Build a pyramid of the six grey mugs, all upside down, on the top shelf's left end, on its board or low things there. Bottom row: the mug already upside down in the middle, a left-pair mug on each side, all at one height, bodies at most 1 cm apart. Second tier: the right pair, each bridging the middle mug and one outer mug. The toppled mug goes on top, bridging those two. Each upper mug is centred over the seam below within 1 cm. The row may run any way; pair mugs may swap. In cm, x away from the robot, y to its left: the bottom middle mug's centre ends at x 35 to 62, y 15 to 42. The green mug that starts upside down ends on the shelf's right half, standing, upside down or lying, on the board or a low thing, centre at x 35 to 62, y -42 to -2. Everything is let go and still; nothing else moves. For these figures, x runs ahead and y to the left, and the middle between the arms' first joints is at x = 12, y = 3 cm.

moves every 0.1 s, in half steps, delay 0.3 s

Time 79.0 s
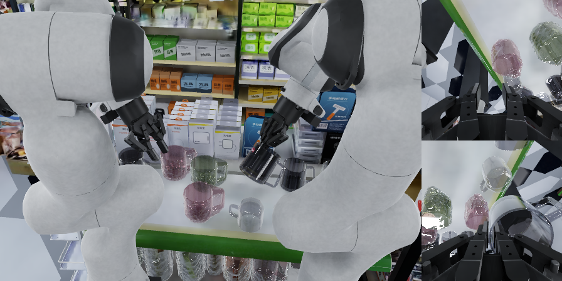C535 R534652454445579472520480404007e562541369 L468649449549583475552495585032e454543358

R464454507469532539493 L578446497529534443500
R467452515471530541493 L576446501531532445500
R470452521472530543493 L574444501533530445500
R476450528474530544493 L573444504535530445500
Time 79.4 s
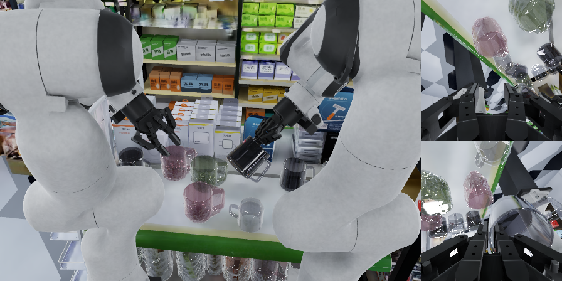C535 R527649455427563473509470405007e563541374 L476645449563574476561473575037e451543359

R481452534476530544493 L573442506537528445500
R488450541478528546493 L569442508539526446500
R492450545480526548493 L567442510541526446500
R498448550482526550493 L563442510544524448500
